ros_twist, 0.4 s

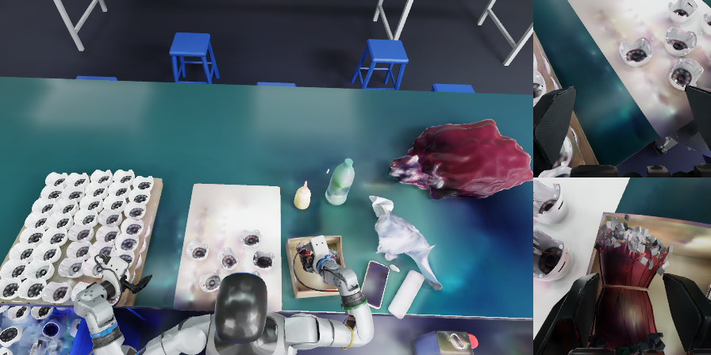R 275 -193 112, 63 34 -70, 35 -93 -14, 49. L 169 334 232, 70 -43 -57, -51 -86 2, 82. Camera -148 -29 1180, 57 -1 -82, 1 -100 2

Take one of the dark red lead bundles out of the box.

right_twist: {linear: {x: 0.056, y: -0.009, z: 0.019}, angular: {x: 0.01, y: 0.00, z: 0.00}}
right_gripper: {position: 0.006}
left_twist: {linear: {x: 0.000, y: 0.000, z: 0.000}, angular: {x: 0.00, y: 0.00, z: 0.00}}
left_gripper: {position: 0.082}
